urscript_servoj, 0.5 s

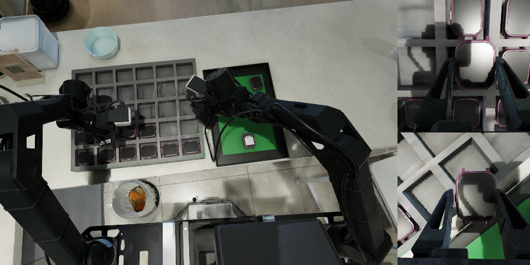R joints 40 135 -90 5 4 -14, 405 36 94, 35 49 -80, 81 -58 0, 41. L joints 3 122 -65 27 -31 90, 338 271 78, 2 -49 -87, -100 -6 1, 41. Camera 134 56 799, 25 -1 -97, -6 -100 0
servoj([0.7060, 2.3481, -1.5695, 0.0814, 0.0748, -0.2434]) # right
rq_move(152) # right
servoj([0.0610, 2.1229, -1.1354, 0.4773, -0.5340, 1.5710]) # left
rq_move(152) # left

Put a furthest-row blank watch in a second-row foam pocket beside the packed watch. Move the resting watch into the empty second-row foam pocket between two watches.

servoj([0.8012, 2.6006, -2.1254, 0.5128, 0.3355, -0.6575]) # right
rq_move(180) # right
servoj([0.0871, 2.1318, -1.1463, 0.4786, -0.5482, 1.5971]) # left
rq_move(180) # left
